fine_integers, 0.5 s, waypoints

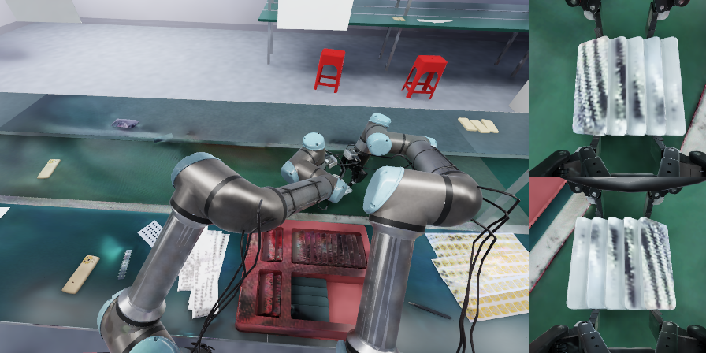R 759 -258 62, -13 22 -97, 88 48 0, 61. L 689 -128 53, 11 -21 -97, -88 -47 0, 62. Camera -69 62 895, 70 5 -71, 7 -100 1
75918,-25756,6153,-14885,-25007,-1882,6090,68924,-12821,5295,25695,-15424,3115,6194

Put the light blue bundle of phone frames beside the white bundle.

75811,-25363,7308,-14846,-25037,-1931,6086,68912,-13202,6683,25605,-15469,3249,6121
